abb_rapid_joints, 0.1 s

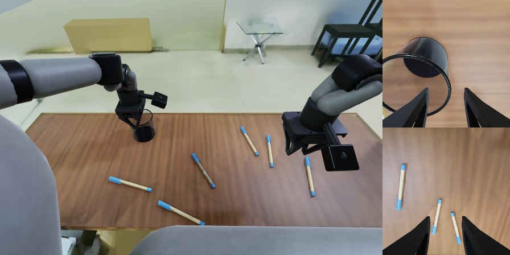R joints -35 86 -28 -142 -13 -49 -84, 337 -181 188, -1 -2 -100, -3 100 -2, 35. L joints -63 55 -67 -98 -3 32 -70, 512 245 104, 0 -1 -100, -100 0 0, 39. Torso joints 559. Base. Camera 66 61 538, 70 1 -72, 1 -100 0
T_ROB_R: MoveAbsJ [-35.4,86.3,-28.0,-141.9,-13.4,-49.2,-84.4], vmax, fine, tool0;
T_ROB_R: g_MoveTo 34.9;
T_ROB_L: MoveAbsJ [-63.4,55.2,-66.9,-97.8,-3.1,31.6,-69.5], vmax, fine, tool0;
T_ROB_L: g_MoveTo 39.0;
Set_torso [559.0];
Set_base [0.0,0.0,0.0];

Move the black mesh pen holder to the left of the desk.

T_ROB_R: g_MoveTo 35.7;
T_ROB_L: MoveAbsJ [-61.5,54.4,-67.2,-96.8,-3.6,31.4,-68.3], vmax, fine, tool0;
T_ROB_L: g_MoveTo 36.2;
Set_base [-0.1,0.0,0.0];
